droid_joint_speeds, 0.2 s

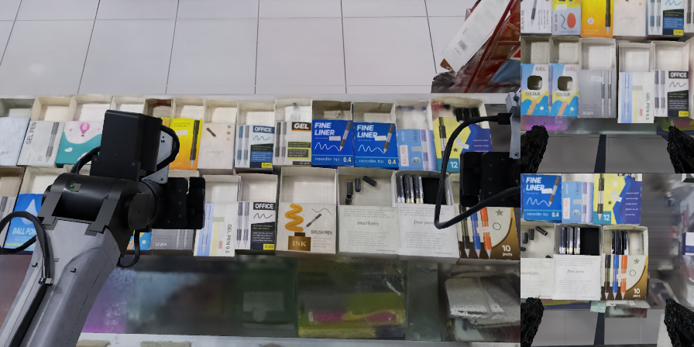R joints -6 77 72 -59 -2 -5, 316 -258 206, 44 -1 -90, -2 -100 0, 94. L joints -7 72 62 -54 -3 -7, 295 203 180, 44 0 -90, 0 -100 -1, 93. Camera -16 19 846, 47 6 -88, 3 -100 -5

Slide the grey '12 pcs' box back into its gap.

done
